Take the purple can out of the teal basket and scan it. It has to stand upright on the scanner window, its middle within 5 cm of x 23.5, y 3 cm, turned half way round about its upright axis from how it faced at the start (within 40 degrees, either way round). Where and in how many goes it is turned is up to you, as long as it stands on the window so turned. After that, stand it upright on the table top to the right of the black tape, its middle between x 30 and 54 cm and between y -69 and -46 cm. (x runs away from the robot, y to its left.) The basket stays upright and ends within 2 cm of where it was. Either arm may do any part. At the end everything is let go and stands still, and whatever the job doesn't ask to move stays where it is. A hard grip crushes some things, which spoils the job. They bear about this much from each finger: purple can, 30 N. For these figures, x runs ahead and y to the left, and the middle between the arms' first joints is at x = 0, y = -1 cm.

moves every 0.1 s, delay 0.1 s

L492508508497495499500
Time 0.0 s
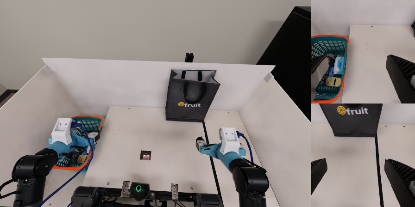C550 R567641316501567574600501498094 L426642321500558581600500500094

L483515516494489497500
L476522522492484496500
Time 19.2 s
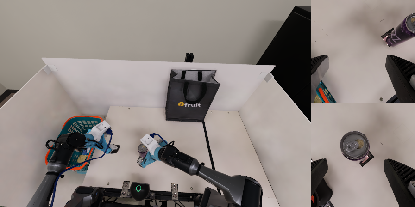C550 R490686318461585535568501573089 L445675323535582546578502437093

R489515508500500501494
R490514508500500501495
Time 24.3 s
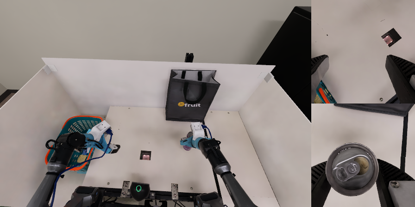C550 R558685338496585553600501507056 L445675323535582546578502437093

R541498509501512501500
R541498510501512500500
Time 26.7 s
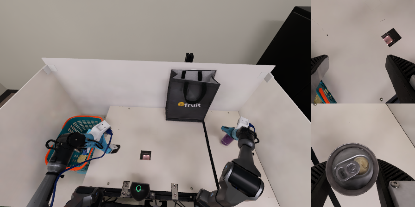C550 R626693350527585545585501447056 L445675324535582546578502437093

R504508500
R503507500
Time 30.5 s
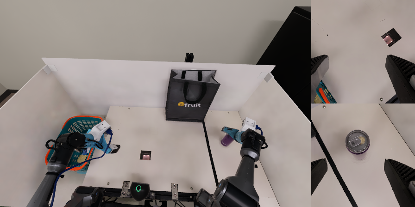C550 R619676338527584546584502446093 L445675324535582546578502437093

hold
hold
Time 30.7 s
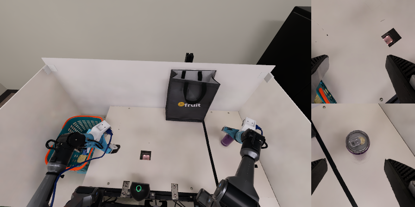C550 R619676338527584546584502446093 L445675324535582546578502437093

hold
hold
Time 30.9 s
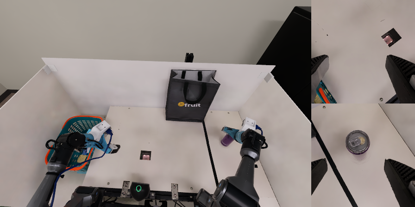C550 R619676338527584546584502446093 L445675324535582546578502437093

hold
hold
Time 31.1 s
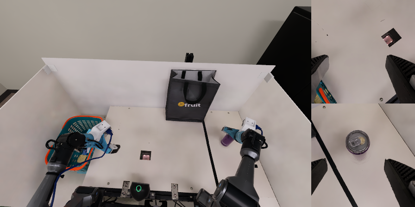C550 R619676338527584546584502446093 L445675324535582546578502437093

hold
hold
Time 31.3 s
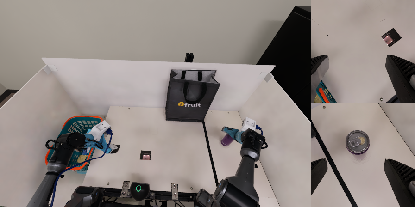C550 R619676338527584546584502446093 L445675324535582546578502437093

hold
hold
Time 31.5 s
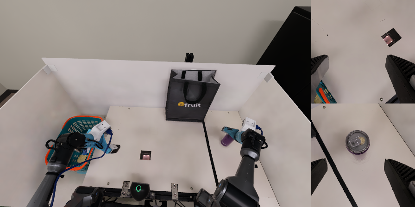C550 R619676338527584546584502446093 L445675324535582546578502437093

hold
hold
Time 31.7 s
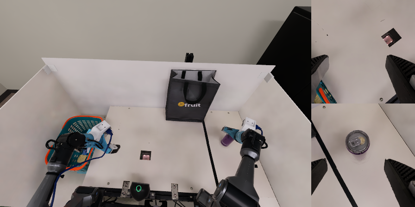C550 R619676338527584546584502446093 L445675324535582546578502437093

done
